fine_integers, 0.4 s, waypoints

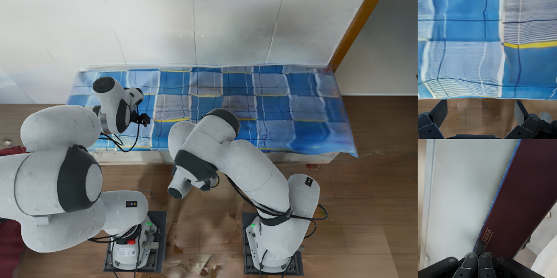R 403 -11 40, 78 -34 -52, 62 33 71, 0. L 412 299 298, 18 0 -98, 0 -100 0, 89. Camera -163 -43 1238, 48 1 -88, 2 -100 -1
40250,-1074,3983,13707,16318,3379,27,41163,29857,29811,-31236,-1,-2873,8920

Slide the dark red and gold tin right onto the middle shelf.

45826,419,3983,13187,15237,4789,0,41177,29836,29827,-31234,-3,-2909,8876
